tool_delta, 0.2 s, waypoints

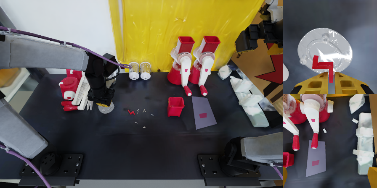R 363 228 362, 2 90 43, 100 0 -4, 93. L -160 487 329, 1 100 0, 98 -1 -18, 4. Camera 526, 1 78 63, 100 -1 0

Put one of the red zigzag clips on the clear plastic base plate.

R500500500 L500498510500499500496
